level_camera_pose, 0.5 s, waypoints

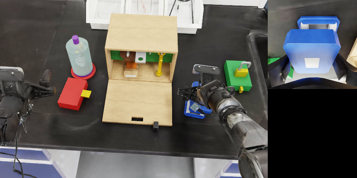R 234 762 488, 12 85 52, -97 0 23, 73. L -292 599 465, 6 29 95, -100 -1 7, 74. Camera 816, 0 82 57, 100 0 0
R558690372512585552403500523073 L427650366506529595400499507074

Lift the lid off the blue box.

R578690365511585551402500521062
